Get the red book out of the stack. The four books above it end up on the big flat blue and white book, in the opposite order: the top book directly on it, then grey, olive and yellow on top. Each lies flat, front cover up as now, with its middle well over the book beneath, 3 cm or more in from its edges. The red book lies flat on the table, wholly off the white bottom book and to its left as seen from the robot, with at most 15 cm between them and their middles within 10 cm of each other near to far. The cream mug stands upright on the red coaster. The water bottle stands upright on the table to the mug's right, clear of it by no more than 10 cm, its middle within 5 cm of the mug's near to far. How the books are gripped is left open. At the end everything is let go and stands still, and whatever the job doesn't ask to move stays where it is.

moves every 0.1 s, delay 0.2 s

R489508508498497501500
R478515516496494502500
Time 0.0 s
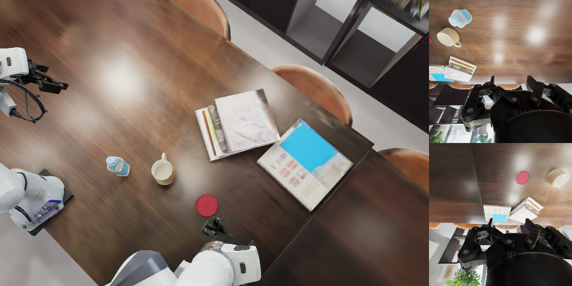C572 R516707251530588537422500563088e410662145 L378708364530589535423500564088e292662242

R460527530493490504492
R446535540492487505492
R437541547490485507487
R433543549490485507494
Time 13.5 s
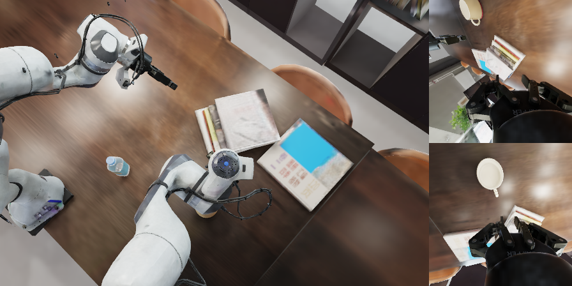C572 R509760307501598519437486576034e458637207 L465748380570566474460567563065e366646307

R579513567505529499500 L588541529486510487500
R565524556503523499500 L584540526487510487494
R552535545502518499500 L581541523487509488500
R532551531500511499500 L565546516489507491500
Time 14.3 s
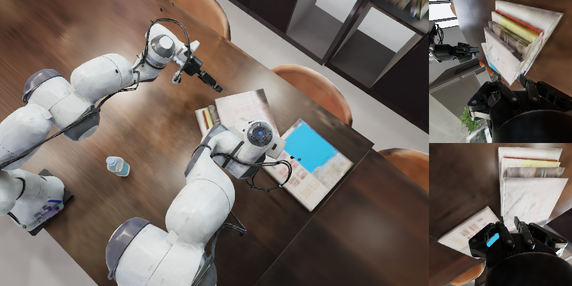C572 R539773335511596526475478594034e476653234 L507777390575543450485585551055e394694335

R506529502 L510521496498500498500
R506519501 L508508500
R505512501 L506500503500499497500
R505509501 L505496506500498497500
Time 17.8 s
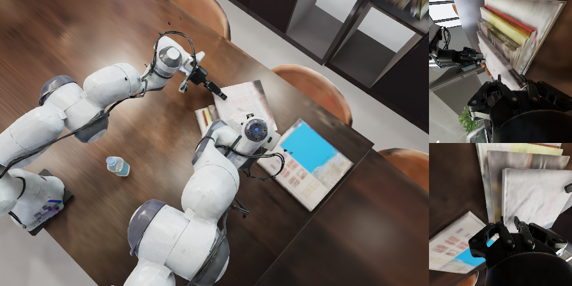C572 R539784350510594533476470592034e482664244 L511789388576539448487587547055e394708338

R497481492 L501484501487501498495
R501460486501499501500 L502475500489501498474
R504439480 L503466498490502498478
R522426467497491498500 L504460497488502497460
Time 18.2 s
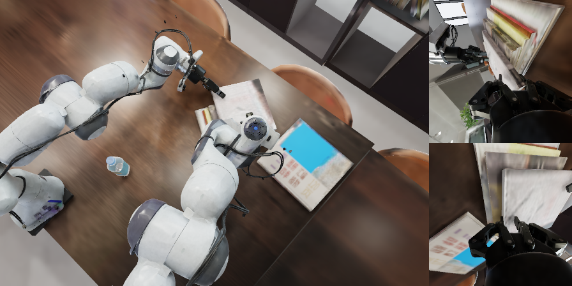C572 R538784351510594533475470592034e481663243 L509788389577533446489591540050e392710341

R537422455495484496500 L504457496485502497465
R554431442491478494500 L503466498487501499471
R565443436489475493500 L502473500490500500476
R570453435488473492500 L501476501494499501480
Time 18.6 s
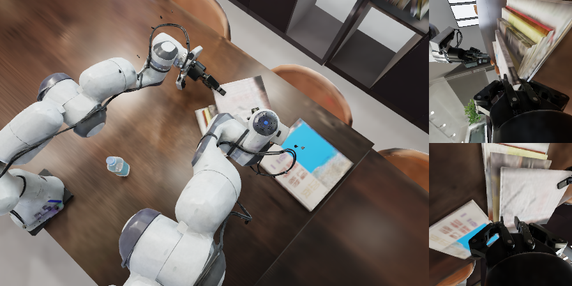C572 R544766347509594532468472590034e480657237 L510778388577523441494595530022e391710343

R570458439488472491500 L501476502496499501482
R568460443488472491500 L500478502497499502483
R566460445488472491500 L500479502497499502483
R557464452490475492500 L500480502497500502490
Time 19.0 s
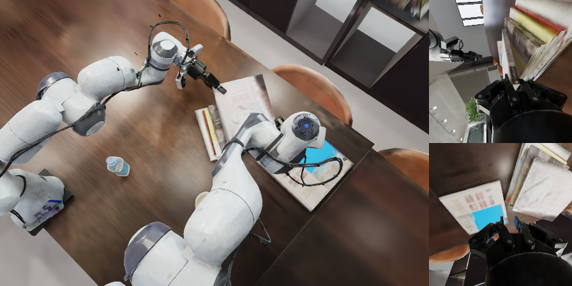C572 R562752333510596525447483583034e483653230 L510775388578520440495596526018e390710344

R550470459491478493500 L500481501497500502490
R533483472494485496500 L499481500497500502490
R519494482495491498500 L499481500497500501490
R509501489497494499500 L499482500
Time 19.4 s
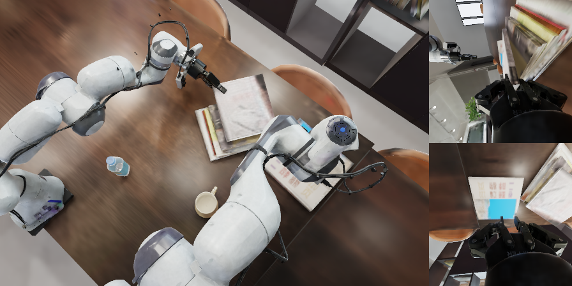C572 R581739319513597519427496568034e487654226 L510775388578520440495597526018e390710344

R505503491497496499500 L499484499
R504502491498496499500 L500488498
R504500491498497499500 L499493498
R504499491 L499498497
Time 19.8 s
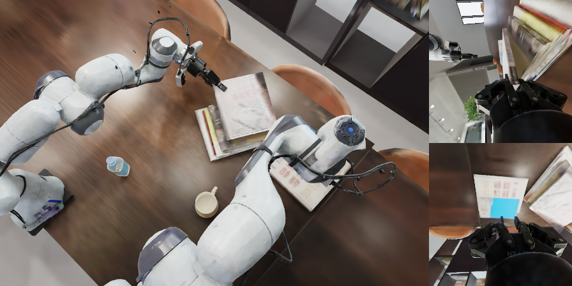C572 R584738318513598518424498565034e489655226 L510772389578521441493597525018e390708343

R503499492 L499500497
R502499494 L499501498
R500499496
R498498499
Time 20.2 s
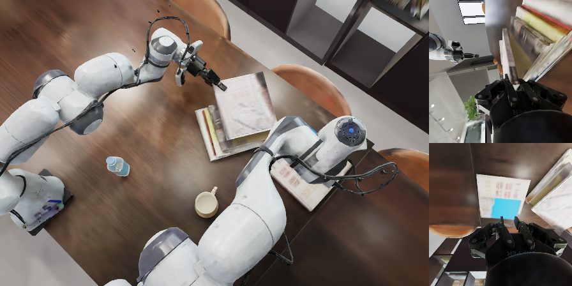C572 R585739316513598516423500563034e489655226 L510770388578520440493597523018e390706343

R497498500 L500500502
R497498500
R497498500
R498498500
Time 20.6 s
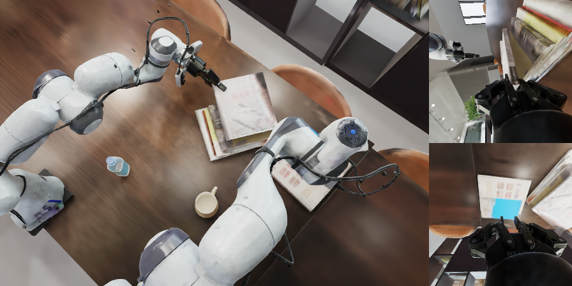C572 R585739316513598516422500563034e489655226 L510770388578519440493597523018e390706343

R498499499
R499499499
hold
hold
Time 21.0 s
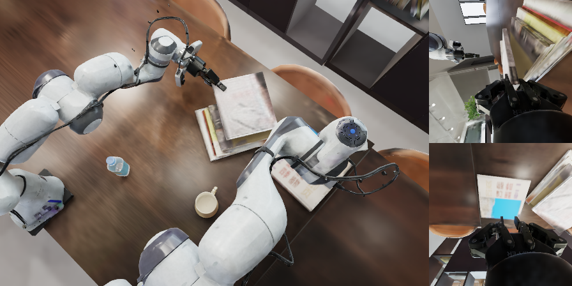C572 R585739316513598516422500563034e489655225 L510770388578519440493597522018e390706344

hold
hold
hold
hold
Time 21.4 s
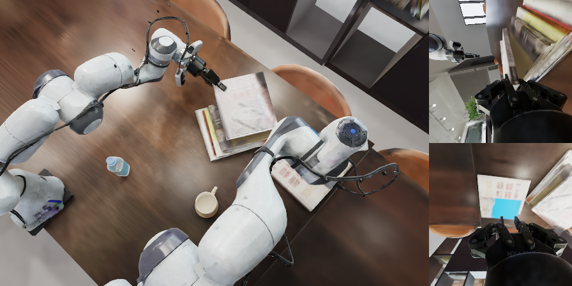C572 R585738316513598516422500563034e489654225 L510770388578519440494597523018e390707344

hold
hold
hold
hold
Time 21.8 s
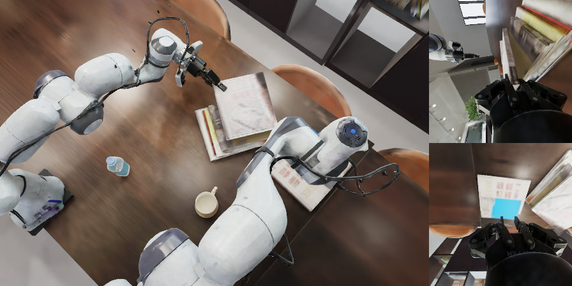C572 R585738316513598516422500563034e489654225 L510770388578519440494597523018e390707343

L509500487500498501490
L518501475500495501490
L532502455500491501490
L543503439500487501490
L549500427500484501490
L548499421499483502490
L544499421499482502490
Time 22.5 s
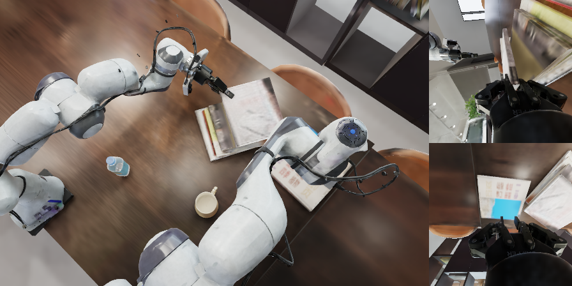C572 R585739316513598516422500563034e489654225 L520772379581518445494597523018e393703338

L539500425500482503490
L536502430500483503490
L534503433501483503490
L535504435501484503490
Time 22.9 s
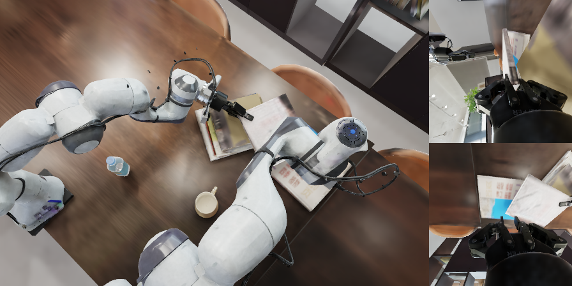C572 R585739316513598516422500563034e489654225 L539772354589517458491597521018e400695325

L537505435501484503490
L539505435502484503490
L543504435502484502490
L543509441502486502490
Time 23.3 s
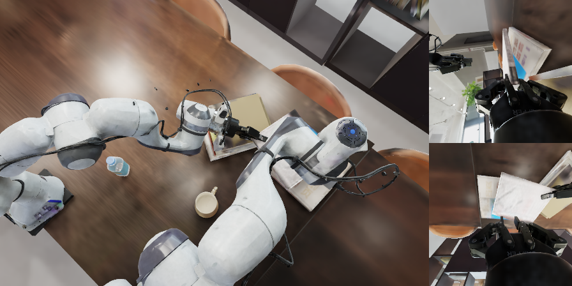C572 R585739316513598516423500563034e489654225 L551773333594518472487598517018e405693314

L542516446503487502490
L530529466503491502490
L520538482504494501490
L511539497511497508526
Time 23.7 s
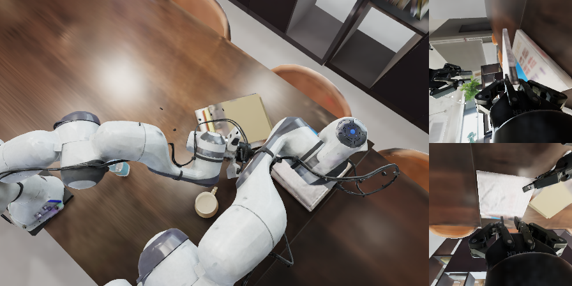C572 R585739316513598516423500563034e489654225 L563773314597519485484598514018e409699303

L506536506518498515526
L503529506523499520537
L503524499524499522528
L494522500519498517515
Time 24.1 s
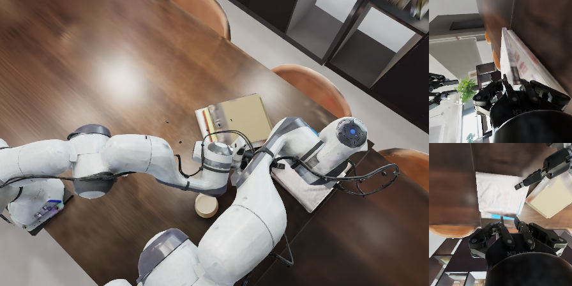C572 R585738316513598516423500563034e489654225 L567783313596527489476595521033e412712298

L486521503515498511500e501506485
L479517511511498507500
L473510521509498505500
L469502526507498505500
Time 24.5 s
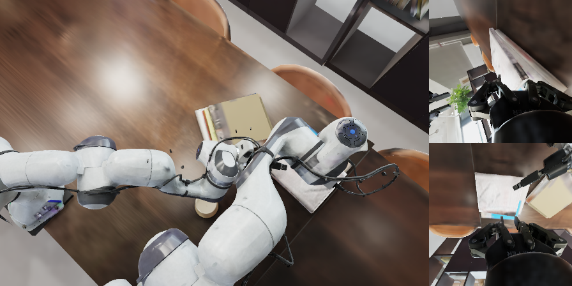C572 R585739316513598516423500563034e489654225 L567786313591540493464587533055e413719293

L466496524505499506500
L467476520504501507500
L468459516504502507500
R487506506501504501500 L457464527503507507500
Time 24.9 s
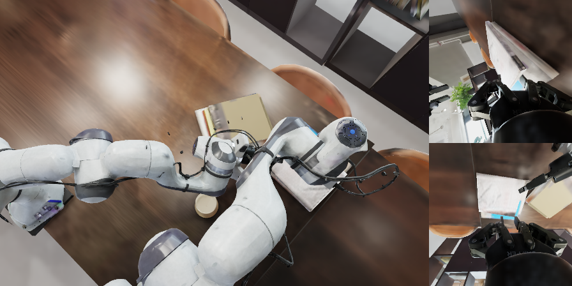C572 R585739316513598516423500563034e489654225 L563784321592539496465587535055e412711297

R475513512502508502500 L443480538503511508500
R454523521504514504500 L427505553501515510500
R439530527505518505500 L417523563500518511500
R427535530506522506500 L412531565498519511500
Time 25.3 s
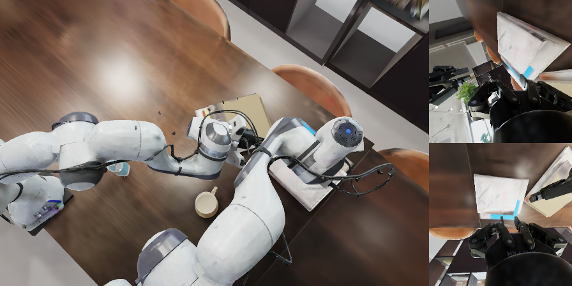C572 R582741318513598517426498567034e488654226 L559766331593536491470587540055e407694304

R422536530506523506500 L412531564498519510500
R422536529507524507500 L415529562498518510500
R424535528507525507500 L419526561499517510500
R432537525507524507500 L424525561499517510500
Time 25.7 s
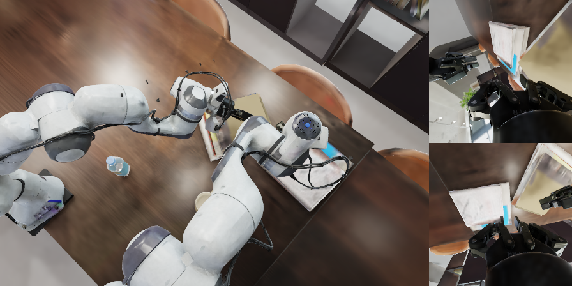C572 R564751327512597519440492579034e483652227 L543766351589537474476587544055e399684318

R438539524506522506500 L428524562500516509500
R455543517505517505500 L434526562500516508500
R471548513503513504500 L441531563500515508500
R490552509502508502500 L457546548500512508500
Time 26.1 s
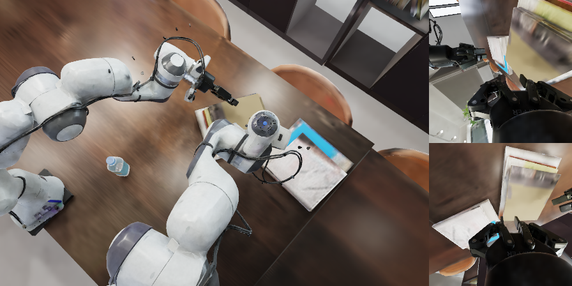C572 R539764337511597524463482591034e477651231 L518766374580538454485587546055e390683332

R502555507501505501500 L472561532500509508500
R508549506501503500500 L490573510501505507500
R509543506 L501578495501502507500
R508532506 L505570488502501507500
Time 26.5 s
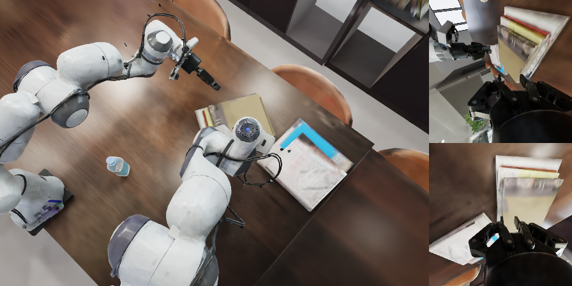C572 R531776339511596525470479593034e476654235 L504769388574538444490588547055e386691342

R508525507 L504559487503501506500
R508515507 L502542493504500506500e505516499
R508509507 L500531498505499505500e503508499
R508505507 L498525502505499505500
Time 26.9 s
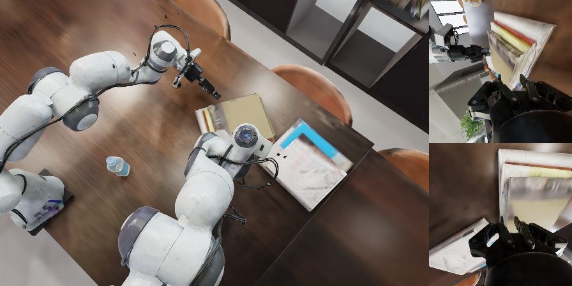C572 R532787338511596525471479593034e479659240 L505784386571537441490589544055e388703344

R508503508 L495524503505499505500
R508504508 L494525503504499506500
R508504507 L493526502504499506500
R507504507 L495523500503499505500
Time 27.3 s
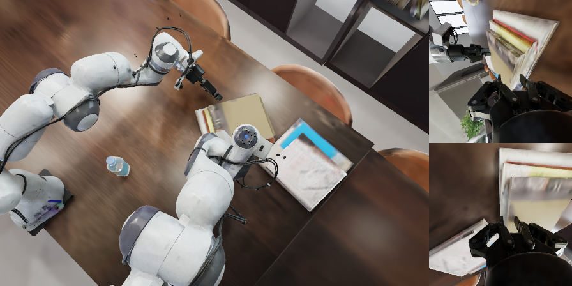C572 R532788338511596525471479593034e480659240 L506785385572537441491589545055e388704344

R505504506 L497517498502499503500
R503504504 L499510497
R501502501 L500504497
R500502498 L500499498
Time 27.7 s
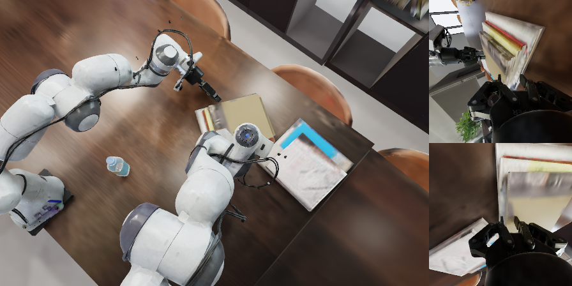C572 R533788340512596526473478594034e479660242 L504791386571542443486587547055e388705345

R499502497 L499498499
R499502497 L499497500
R499502497 L498497500
R499502497 L498497500
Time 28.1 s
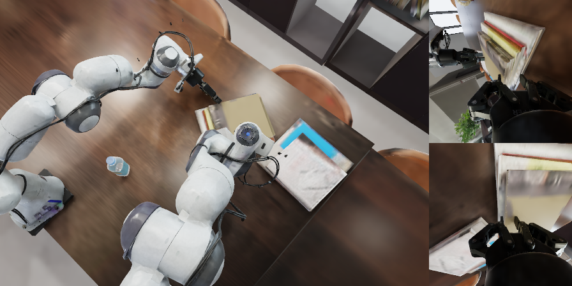C572 R534788341512596526472478594034e479661242 L505792386571543443486587548055e389706344

R499502497 L498498500
R499502497 L498499500
R499502497
R499502497
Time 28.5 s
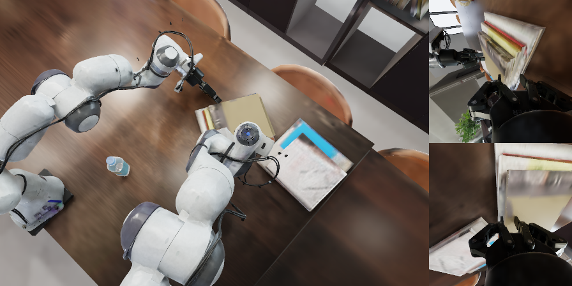C572 R534788341512596526472478593034e479661242 L505792386571543443486587548055e389705344

R499502497
R499502497
R499502497
R499502497
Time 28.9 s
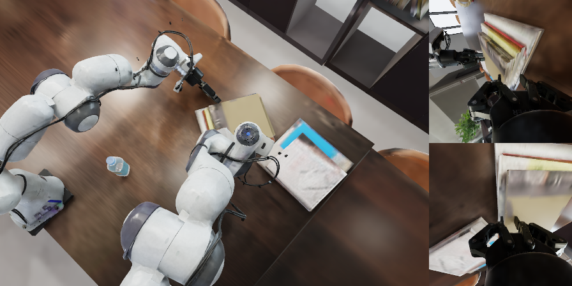C572 R534788341512596526472478593034e480661242 L504792386570543443486586548055e389704344

R499502497
R499502497
R499500501503500502500
R498498505506500503500
R497496509508500503500
R496495514509500503500
R495494519508500501500
R494494523507500500500
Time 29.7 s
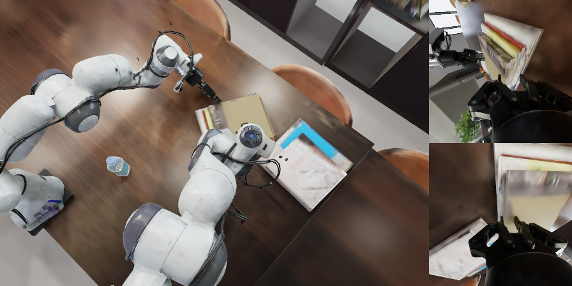C572 R534788341508596528472475593034e481661242 L504792385570543443486586548055e389704344

R493494526506500499500
R493494530505500499500
R494494532505501499500
R493494535505501499500
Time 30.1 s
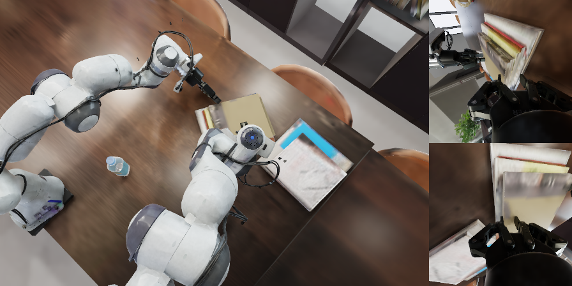C572 R533789343507595530472473592034e482661241 L504792385570543443486586548055e389704344

R493494537505501499500
R493494537504502499500
R493494536504503499500
R494494535503503499500
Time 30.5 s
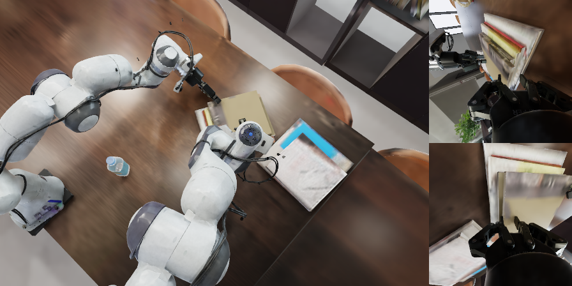C572 R531789347507595531471472591034e482663243 L504792385570543443486586548055e389704344

R496494530503502499500
R497494525503502499500
R499494520503502499500 L500497501496500499500
R500494518503503499500 L500495502493500498500
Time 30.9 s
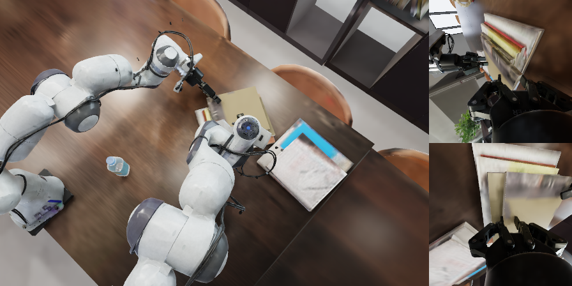C572 R529789352506595532471471591034e481665245 L504792385570543443486586548055e389704344

R500494517503503498500 L499493503491500498500
R500494517503503498500 L499493505488500498500
R502487508503502498500 L499492506488500498492
R506481498503501498500 L500490507488500498492
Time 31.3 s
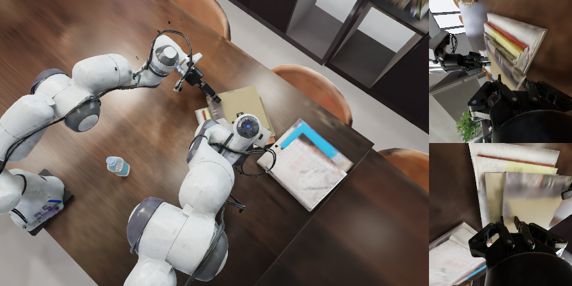C572 R529789353506595532472471591034e481666246 L504790385571540442487588545055e388705345

R509461489 L501482505487500497460
R511441483 L502471503486500496468
R526428471499494497500 L503467502485499495460
R536422459496489496500 L504466500484500495470
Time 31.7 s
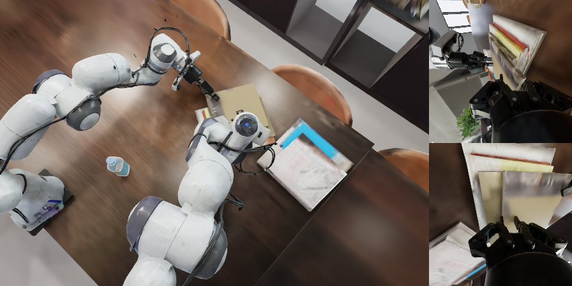C572 R530787355507594533473470591034e481665246 L503788387571534439489592537038e387709347

R549427447493483494500 L503473500489500497480
R559437440491480493500 L502480502493500499484
R563446440490478492500 L502479503496499500487
R563451442490477492500 L501470503496499500487
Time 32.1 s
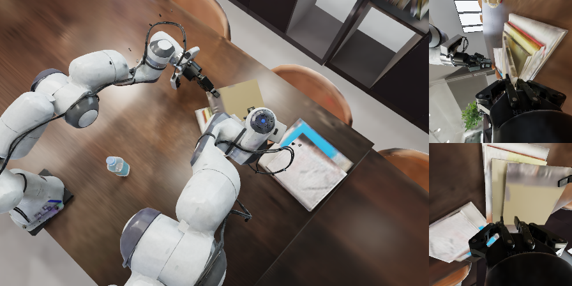C572 R541768348508595531464473589034e481658238 L503780386572523435493596527014e385709348

R562453446491476492500 L501470503496499500487
R561453448491476492500 L501472502496499500490
R560453449491477492500 L500477501496500500490
R559453449491478493500 L499482500496500500490
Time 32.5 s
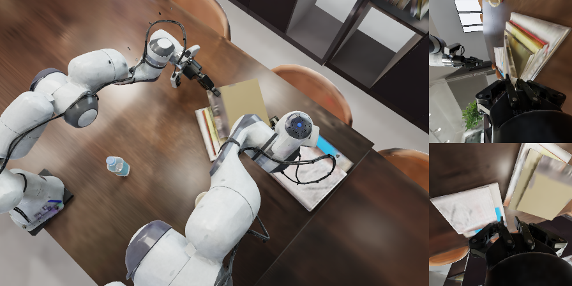C572 R559756335509596525446484583034e484654231 L504778387573523435493596527014e385709348

R551457455492481494500 L498484500496500500490
R544463461492483494500 L498485500496500500490
R528475474495488496500 L498485499496500500490
R514486484496492497500 L498487499497500500490
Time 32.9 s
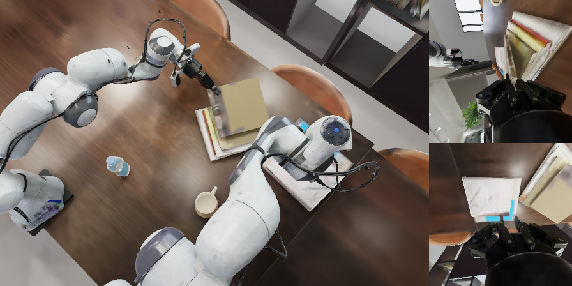C572 R578745322511597520429494571034e488654226 L504776387573523435493596526014e385708348

R506494491498495499500 L498491498
R503497493498496499500 L498497498
R502497493498497499500 L498501498
R502495493498497499500 L499503498
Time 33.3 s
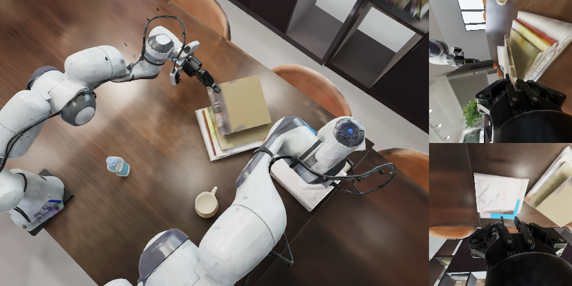C572 R584739317513598517424498565034e489654225 L504772387573521435493597523014e384706349

R501494493 L500503499
R501495494
R500496495
R499497496
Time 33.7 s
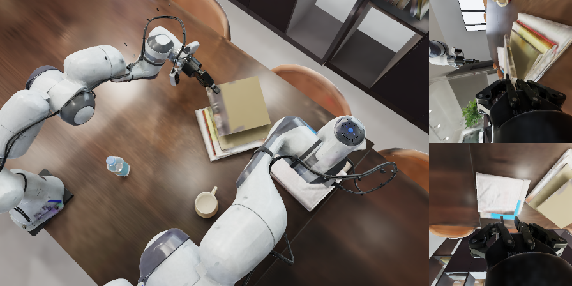C572 R584739317513598516423500563034e490655225 L503772387573521435492597523014e384705349

R498498497
R497498498
R497498499
R497498499
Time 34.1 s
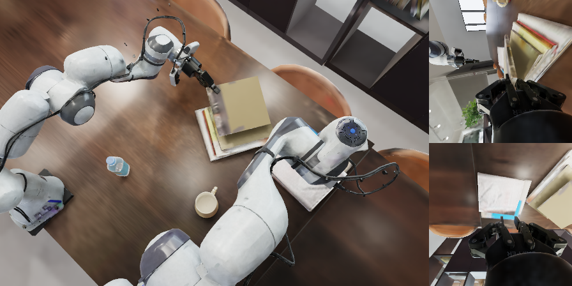C572 R585739316513598516422500563034e490655225 L503772387573521435492597523014e384705349

R497499499
R498500499
R498501499
R498502499
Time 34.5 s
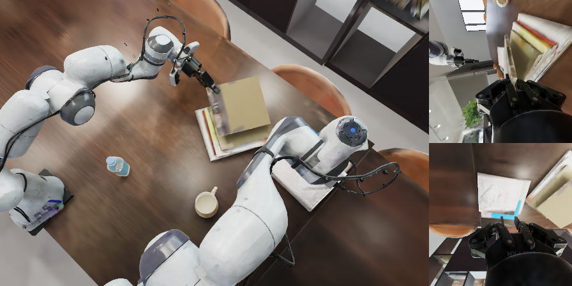C572 R585738316513598516422500563034e490654225 L503772387573521435492597523014e384705349

R498502499
R499502499
L500502501
L500502501
L500502501
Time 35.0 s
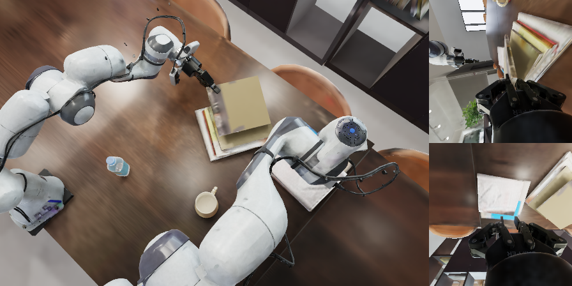C572 R584738316513598516422500563034e490654225 L504772387573521435492597523014e384705349

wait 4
L511502488500498499490
L521502476500496499490
L538502456500492499490
L551500438499489499490
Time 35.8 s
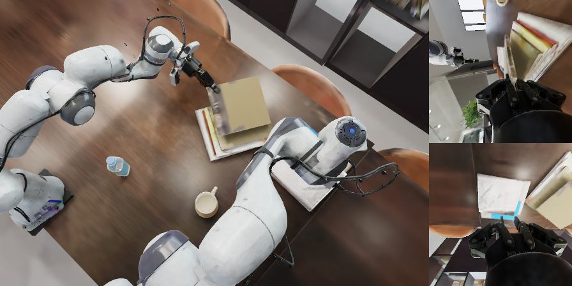C572 R584738316513598516422500563034e489654225 L504772387573522435492597523014e384705348

L557496425499487500490
L556494420499486501490
L552493421500486501490
L548494425500486501490
